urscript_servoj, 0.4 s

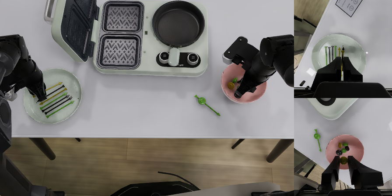R joints 7 96 -64 -1 54 -40, 326 -253 84, 11 2 -99, 74 -67 6, 20. L joints 9 111 -70 1 60 -113, 322 346 47, -14 3 -99, 85 52 -10, 2. Camera 2 -4 857, 34 4 -94, 0 -100 -4
servoj([0.1241, 1.6688, -1.1185, -0.0090, 0.9487, -0.6903]) # right
rq_move(195) # right
servoj([0.1600, 1.9371, -1.2290, 0.0176, 1.0452, -1.9710]) # left
rq_move(249) # left

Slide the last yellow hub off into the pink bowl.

servoj([0.0993, 1.7144, -1.0974, -0.0065, 0.9268, -0.7186]) # right
rq_move(214) # right
servoj([0.1625, 1.9707, -1.2291, 0.0531, 0.9908, -2.0195]) # left
rq_move(255) # left
